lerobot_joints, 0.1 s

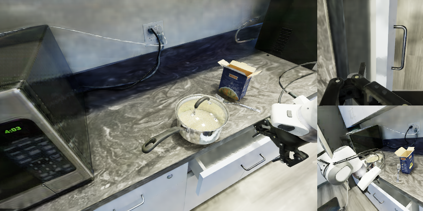R joints 15 12 -11 -160 -5 188 -79, 442 31 -30, 28 -1 -96, -96 4 -28, 88. Camera 323 458 466, 69 -29 -67, -45 -89 -8
{"j1.pos": 15.0, "j2.pos": 12.1, "j3.pos": -11.5, "j4.pos": -159.6, "j5.pos": -5.1, "j6.pos": 187.9, "j7.pos": -79.4, "grip.pos": 100}

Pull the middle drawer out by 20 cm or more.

{"j1.pos": 12.7, "j2.pos": 12.8, "j3.pos": -9.4, "j4.pos": -158.5, "j5.pos": -5.8, "j6.pos": 187.3, "j7.pos": -80.3, "grip.pos": 100}
